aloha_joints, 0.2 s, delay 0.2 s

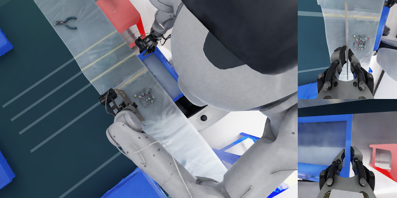R joints -146 -83 107 -93 -82 -22 -13, 52 -333 -97, 69 11 -71, 6 -99 -10, 16. L joints 6 -79 11 -87 5 -15 -55, 302 -97 115, -19 -37 -91, -98 -1 21, 3. Camera 283 31 915, -9 -12 -99, -80 60 0
[0.097, -1.379, 0.183, -1.511, 0.092, -0.256, -0.957, 0.03, -2.540, -1.452, 1.873, -1.624, -1.423, -0.390, -0.236, 0.13]

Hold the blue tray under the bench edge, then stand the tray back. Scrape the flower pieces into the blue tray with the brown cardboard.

[0.102, -1.379, 0.188, -1.508, 0.097, -0.257, -0.951, 0.00, -2.552, -1.506, 1.818, -1.655, -1.468, -0.345, -0.232, 0.00]
